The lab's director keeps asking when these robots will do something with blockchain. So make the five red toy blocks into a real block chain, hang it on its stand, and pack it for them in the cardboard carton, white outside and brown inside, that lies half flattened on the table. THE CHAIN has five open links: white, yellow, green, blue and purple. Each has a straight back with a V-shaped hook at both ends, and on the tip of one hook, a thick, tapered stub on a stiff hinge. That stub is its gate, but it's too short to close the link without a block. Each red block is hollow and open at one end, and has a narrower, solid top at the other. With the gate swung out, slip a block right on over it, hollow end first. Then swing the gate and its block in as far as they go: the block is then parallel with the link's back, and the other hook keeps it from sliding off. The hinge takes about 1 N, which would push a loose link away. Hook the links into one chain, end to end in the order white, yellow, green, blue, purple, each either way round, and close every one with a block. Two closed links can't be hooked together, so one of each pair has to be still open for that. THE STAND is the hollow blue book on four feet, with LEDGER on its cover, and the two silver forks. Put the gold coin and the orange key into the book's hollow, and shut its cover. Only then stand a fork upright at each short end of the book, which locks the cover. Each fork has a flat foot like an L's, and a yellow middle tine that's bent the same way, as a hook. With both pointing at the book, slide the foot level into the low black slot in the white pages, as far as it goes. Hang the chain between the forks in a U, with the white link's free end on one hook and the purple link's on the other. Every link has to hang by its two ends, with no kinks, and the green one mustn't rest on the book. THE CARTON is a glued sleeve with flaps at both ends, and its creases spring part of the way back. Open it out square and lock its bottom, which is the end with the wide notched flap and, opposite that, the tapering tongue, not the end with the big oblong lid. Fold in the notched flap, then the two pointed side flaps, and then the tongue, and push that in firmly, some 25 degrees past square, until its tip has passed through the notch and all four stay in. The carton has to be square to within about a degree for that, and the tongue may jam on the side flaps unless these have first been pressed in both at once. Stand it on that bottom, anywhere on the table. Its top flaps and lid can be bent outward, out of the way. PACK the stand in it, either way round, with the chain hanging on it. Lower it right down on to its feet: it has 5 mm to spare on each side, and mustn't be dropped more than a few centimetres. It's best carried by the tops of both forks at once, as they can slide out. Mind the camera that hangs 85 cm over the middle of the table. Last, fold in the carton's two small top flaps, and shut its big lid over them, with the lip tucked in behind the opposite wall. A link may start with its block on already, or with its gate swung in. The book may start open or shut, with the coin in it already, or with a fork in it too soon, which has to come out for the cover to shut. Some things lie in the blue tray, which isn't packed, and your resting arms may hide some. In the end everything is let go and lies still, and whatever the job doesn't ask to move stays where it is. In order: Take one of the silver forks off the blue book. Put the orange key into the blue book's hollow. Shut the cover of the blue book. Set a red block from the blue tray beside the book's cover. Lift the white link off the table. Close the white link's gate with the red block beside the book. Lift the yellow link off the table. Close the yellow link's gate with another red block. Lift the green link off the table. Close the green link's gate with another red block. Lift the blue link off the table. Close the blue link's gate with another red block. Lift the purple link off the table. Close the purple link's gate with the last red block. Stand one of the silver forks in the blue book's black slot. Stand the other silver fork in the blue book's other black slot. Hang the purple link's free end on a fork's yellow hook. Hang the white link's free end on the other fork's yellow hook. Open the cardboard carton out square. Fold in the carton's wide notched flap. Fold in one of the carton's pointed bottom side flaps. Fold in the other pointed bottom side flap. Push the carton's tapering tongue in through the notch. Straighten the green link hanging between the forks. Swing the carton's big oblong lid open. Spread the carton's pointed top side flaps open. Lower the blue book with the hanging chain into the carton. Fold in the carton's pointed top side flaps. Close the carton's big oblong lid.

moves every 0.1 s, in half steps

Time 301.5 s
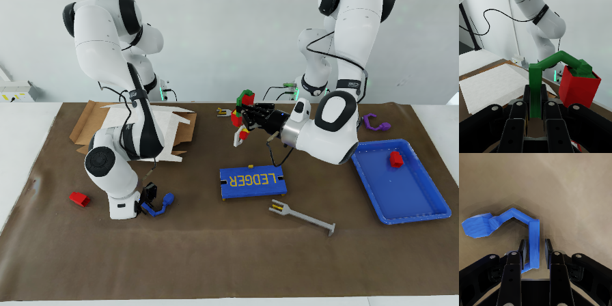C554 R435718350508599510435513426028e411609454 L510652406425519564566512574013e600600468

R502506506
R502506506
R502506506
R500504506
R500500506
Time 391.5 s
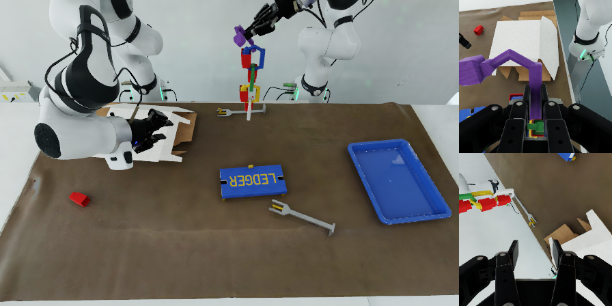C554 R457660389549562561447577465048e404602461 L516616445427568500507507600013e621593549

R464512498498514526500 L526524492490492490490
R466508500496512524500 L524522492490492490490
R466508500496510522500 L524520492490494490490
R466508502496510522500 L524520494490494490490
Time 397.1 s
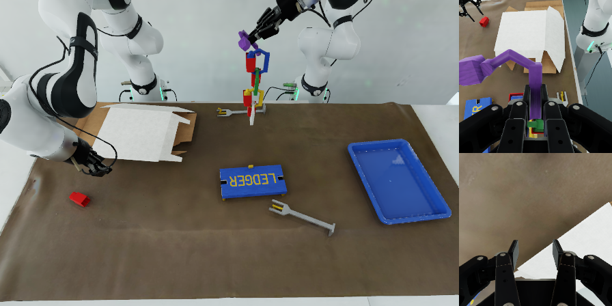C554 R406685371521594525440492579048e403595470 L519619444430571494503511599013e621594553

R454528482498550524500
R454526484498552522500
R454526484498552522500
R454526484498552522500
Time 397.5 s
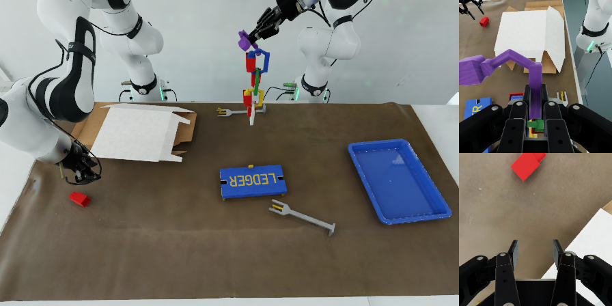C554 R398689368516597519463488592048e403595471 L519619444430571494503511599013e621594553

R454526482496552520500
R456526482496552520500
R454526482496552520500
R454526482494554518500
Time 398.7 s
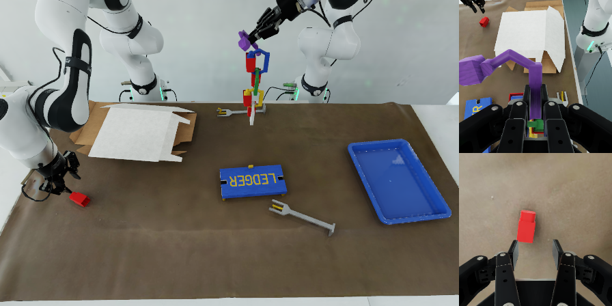C554 R378698362504600503529496596048e402595471 L519619444430571494504511599013e621594553

R490512490498518506500
R490512490498516506500
R490512490498518506500
R486512488498520506500
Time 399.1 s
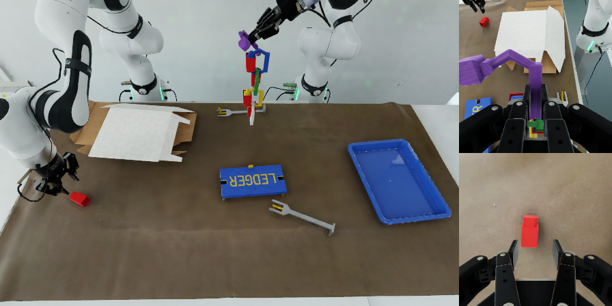C554 R376699361502600501536498593048e402595471 L519619444430571494504511599013e621594553

R486512488498518506500
R490510490500514506500
R496510492500508504500
R500508492502506504500
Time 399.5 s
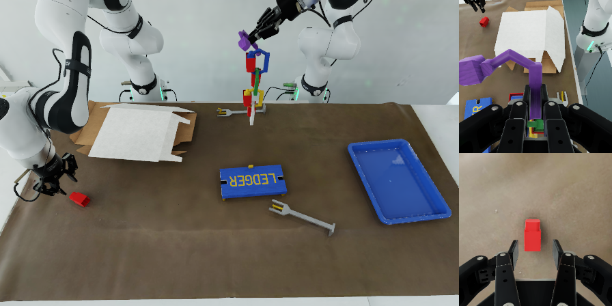C554 R375699361501600500540500591048e402595471 L519619444430571494504511599013e621594553

R500508492502506504500
R500506492
R500506492
R500506492
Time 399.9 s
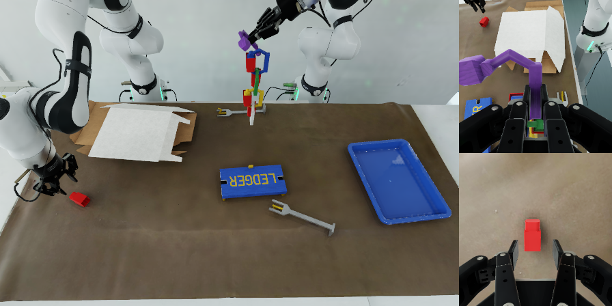C554 R375699361501600500541500591048e402595471 L519619444430571494504511599013e621594553

R500506492
R500508492
R500506490
R500506490
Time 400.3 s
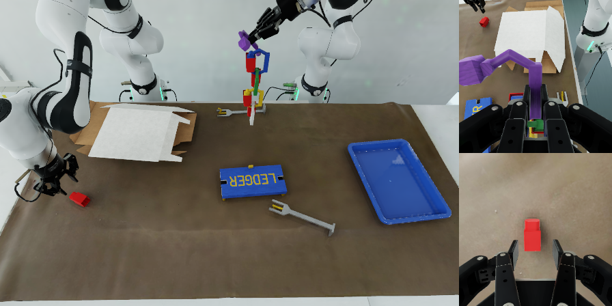C554 R375699361500600500542500591048e402595471 L519619444430571494504511599013e621594553

R498506492
R496506492
R496506492
R498506492
R498506492
R498506492
R498506492
R498506492
R498506490
R498504490
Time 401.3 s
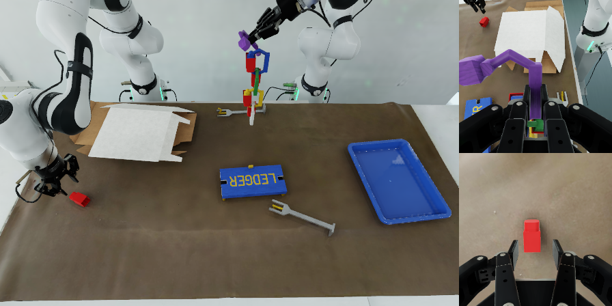C554 R375700361500600501543499590048e402595471 L519619444430571494504511599013e621594553

R498500490
R498498492
R498496492
R498496494
R498496494
R498498494
R498498494
R498498494
R498498494
R498498494
R498498494
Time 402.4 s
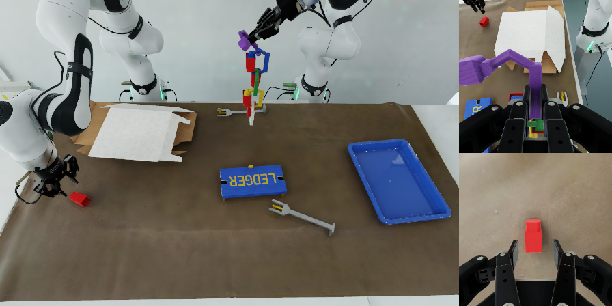C554 R375700360500600500543500590048e402596470 L519619444430571494504511599013e621594553

R500498496
hold
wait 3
R500514500
R500530500
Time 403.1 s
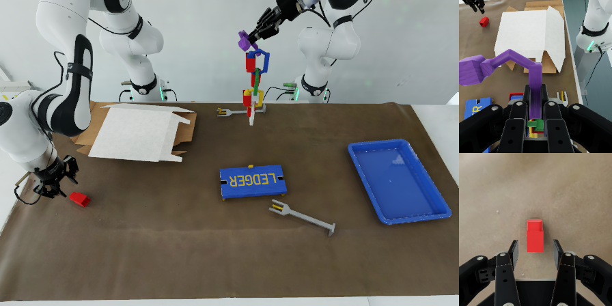C554 R375701360499600501543500590048e402596469 L519620444430571494504511599013e621594553

R500550498
R502560496
R504552498
R506546502
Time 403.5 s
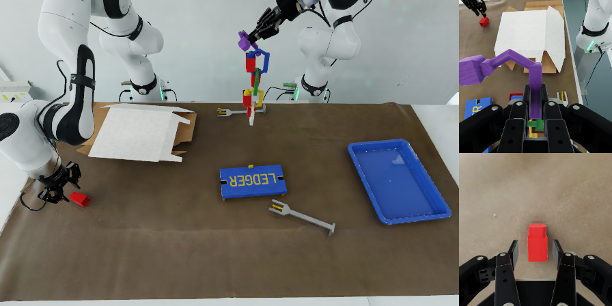C554 R374708359498600502543499590048e402598466 L519620444430571494504511599013e621594553

R508538504498498496500
R508534504
R510524506496498494500
R510522506496498494500
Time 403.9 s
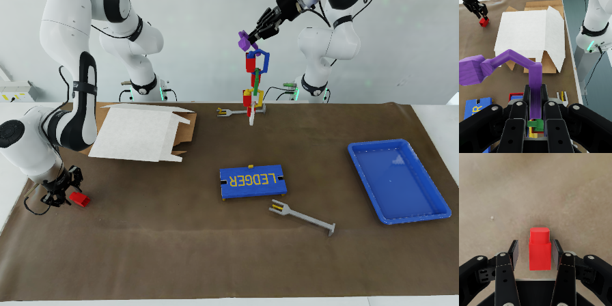C554 R374713358497600502543500590048e402600464 L519620444430571494504511599013e621594553

R512520508496498494500
R512522508496498494500
R512520508498498494500
R514522508498498494500
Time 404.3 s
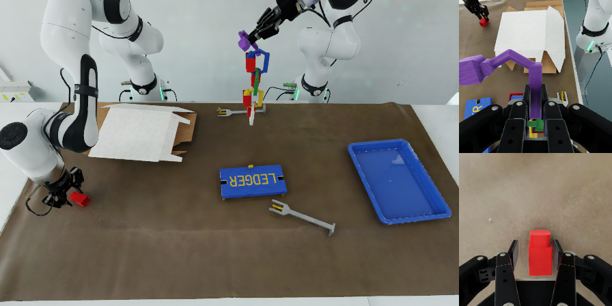C554 R373715358497600502543500590048e402601463 L519619444430571494504511599013e621594553

R514522506498498492500
R514518506496498492500
R514512506496498492500
R514508506496498492500
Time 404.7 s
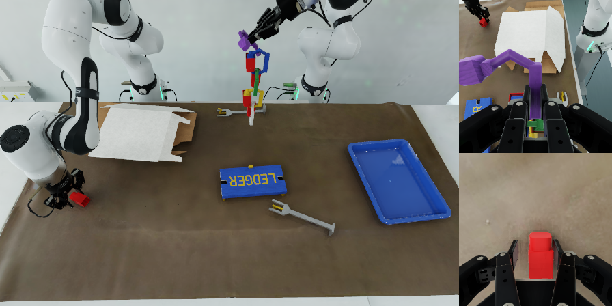C554 R373717358497600502543500590048e402601462 L519619444430571494504511599013e621594553

R516504506496498492500
R516504506496498492500
R516504506496498492500
R514504508496498492500
R514504508496498492500
R514504508498498492500
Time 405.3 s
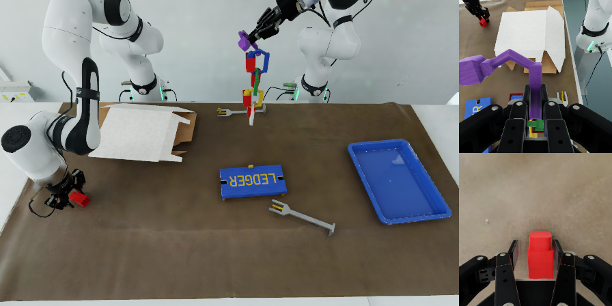C554 R374718358497600501542500591048e402601462 L519619444430571494504511599013e620594553

R512500508498500492500
R512500506498500492500
R512500506498500492500
R512500506498500492500
R512500506498498492500
R512500506498498492500
R508498506498498494500
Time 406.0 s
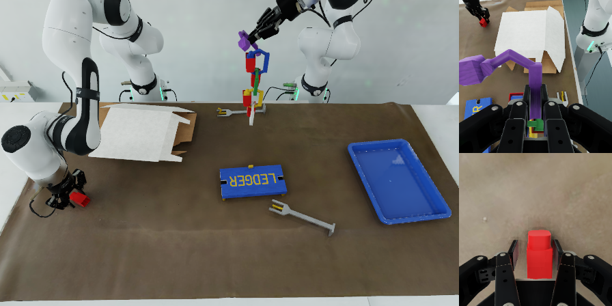C554 R374718358498600501542500591048e402601462 L519619444430571494504511599013e620594553

R506498506
R506498506
R506498506
R506498506
R504498506
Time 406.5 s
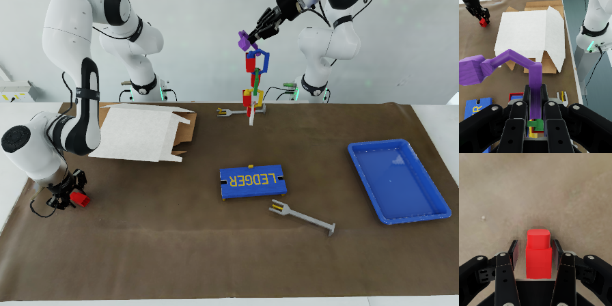C554 R375718358499600501542499591048e402601462 L519619444430571494504511599013e620594553

R502496506
R502494506
R502492506
R502494504
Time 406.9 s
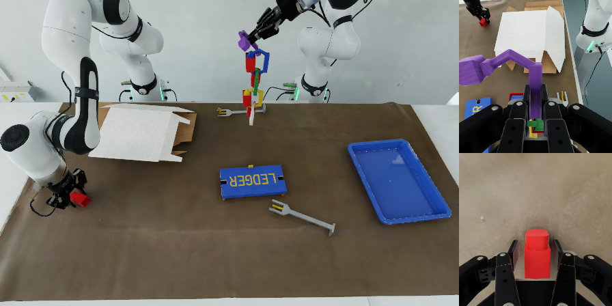C554 R375718359500600501542499591048e402601463 L519619444430571494504511599013e620594553

R502496502
hold
R500502500500500500460
R500502500500500500460
